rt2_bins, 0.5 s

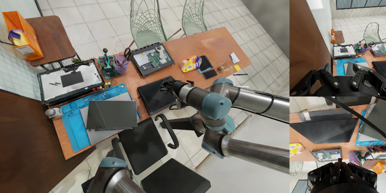R 381 -130 245, 64 -7 -76, 11 99 0, 1. L 380 429 462, 56 -3 -83, -9 -100 -3, 88. Camera 268 168 716, 16 -32 -93, -44 -87 22

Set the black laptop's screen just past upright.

0 50 131 78 127 122 124 255 128 128 128 128 128 128 0
